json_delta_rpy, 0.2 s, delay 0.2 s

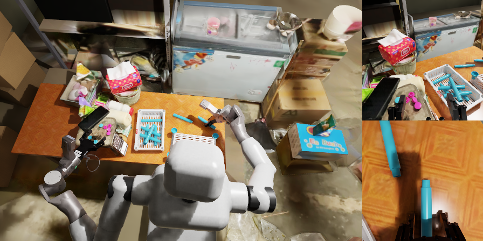R 519 -110 20, 24 35 -90, 83 -55 0, 45. L 257 443 304, 90 -35 -27, -37 -93 -3, 70. Camera -125 30 1257, 46 2 -89, 7 -100 1

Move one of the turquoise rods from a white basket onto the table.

{"right": {"position": {"x": -0.2, "y": 0.2, "z": -0.4}, "grip": 0.10}}
